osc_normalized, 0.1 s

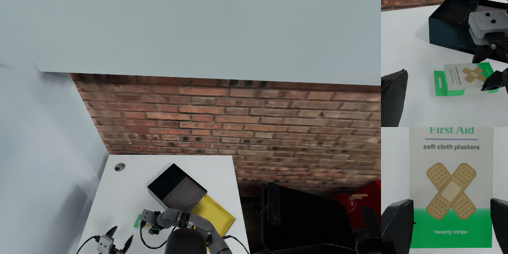R 225 179 39, 10 45 -89, 97 -24 -1, 58. L 157 281 151, 89 -36 -27, -36 -93 6, 80. Camera -55 10 1051, 68 1 -73, 4 -100 2

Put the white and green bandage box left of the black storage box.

[-0.002, 0.001, -0.010, -0.004, 0.003, -0.004, -0.30, 0.000, 0.000, 0.000, 0.000, 0.000, 0.000, -1.00]
